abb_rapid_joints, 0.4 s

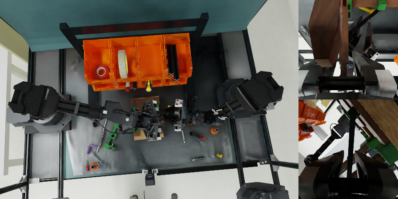R joints 28 16 59 42 -68 123, -61 -78 107, 19 96 -19, -69 0 -72, 18. L joints -14 18 -8 11 51 159, -104 -64 196, 2 -50 -87, 100 3 0, 26. Camera -198 -10 1043, 22 -1 -98, -8 -100 0
T_ROB_R: MoveAbsJ [27.9,16.2,59.2,42.4,-68.1,123.1], vmax, fine, tool0;
T_ROB_R: g_MoveTo 18.2;
T_ROB_L: MoveAbsJ [-14.3,18.3,-7.5,11.3,51.2,158.7], vmax, fine, tool0;
T_ROB_L: g_MoveTo 25.5;

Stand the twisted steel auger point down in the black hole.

T_ROB_R: MoveAbsJ [30.2,14.5,61.2,44.7,-68.7,122.9], vmax, fine, tool0;
T_ROB_R: g_MoveTo 19.3;
T_ROB_L: MoveAbsJ [-14.5,16.3,-7.0,11.2,51.7,158.9], vmax, fine, tool0;
T_ROB_L: g_MoveTo 26.9;
